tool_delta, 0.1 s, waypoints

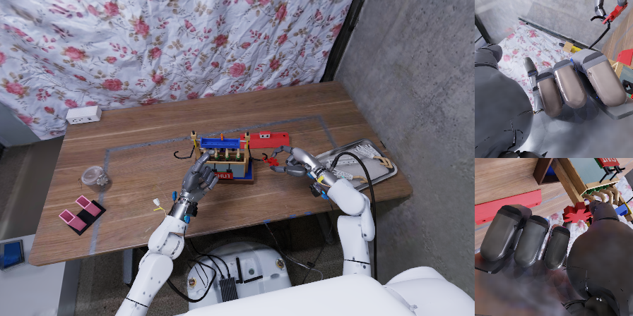R 130 703 460, -83 54 14, -21 -7 -97, 34, tips -46 -134 237, -48 -183 242, -20 -140 138, -1 -142 133, 16 -150 128. L -81 588 412, 71 -67 22, 29 56 77, 31, tips -86 141 213, -85 185 218, -43 153 124, -25 150 119, -9 162 112. Camera 878, 0 83 57, 100 0 0

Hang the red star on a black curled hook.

R506498509494482506466t500501500i500501500m500500500r500500500 L500500499500501500503t500501500i501499500
